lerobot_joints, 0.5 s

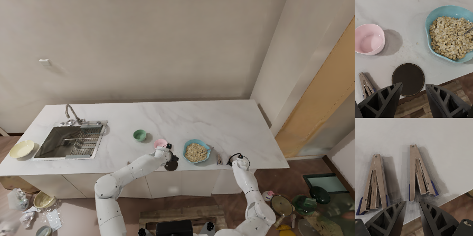R joints -46 -38 45 -58 94 40 -34, 557 -503 25, 47 -25 -85, -47 -88 0, 16. L joints -7 -66 12 -80 -132 38 44, 577 5 191, 48 -20 -85, -39 -92 0, 30. Camera -65 -10 1250, 69 -4 -72, -8 -100 -2
{"right_j1.pos": -46.4, "right_j2.pos": -37.7, "right_j3.pos": 45.1, "right_j4.pos": -58.5, "right_j5.pos": 93.5, "right_j6.pos": 39.5, "right_j7.pos": -34.1, "right_grip.pos": 21, "left_j1.pos": -7.4, "left_j2.pos": -65.7, "left_j3.pos": 12.1, "left_j4.pos": -80.4, "left_j5.pos": -131.9, "left_j6.pos": 38.0, "left_j7.pos": 43.6, "left_grip.pos": 40}

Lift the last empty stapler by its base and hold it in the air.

{"right_j1.pos": -44.7, "right_j2.pos": -40.1, "right_j3.pos": 43.8, "right_j4.pos": -53.6, "right_j5.pos": 91.1, "right_j6.pos": 39.0, "right_j7.pos": -31.1, "right_grip.pos": 20, "left_j1.pos": -7.4, "left_j2.pos": -65.7, "left_j3.pos": 12.1, "left_j4.pos": -80.4, "left_j5.pos": -131.9, "left_j6.pos": 38.0, "left_j7.pos": 43.6, "left_grip.pos": 40}
